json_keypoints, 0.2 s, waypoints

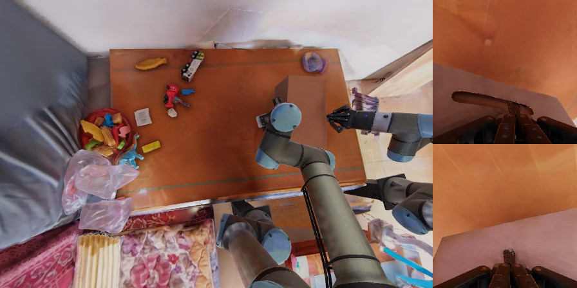R 436 11 147, 40 57 -72, -81 58 0, 0. L 489 218 163, 27 -43 -86, 96 18 22, 0. Camera 323 596 849, 11 -12 -99, -19 -98 10
{"right": {"points": [387.5, -56.4, 233.2, 444.2, 5.6, 147.0, 427.9, 17.3, 147.0]}, "left": {"points": [455.6, 269.8, 266.6, 498.1, 220.2, 165.4, 478.9, 216.6, 161.1]}}

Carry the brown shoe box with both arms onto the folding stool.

{"right": {"points": [386.0, -70.3, 239.4, 443.5, -7.6, 154.1, 427.2, 4.1, 154.1]}, "left": {"points": [455.6, 251.3, 270.6, 497.4, 200.1, 170.0, 477.8, 196.7, 165.6]}}
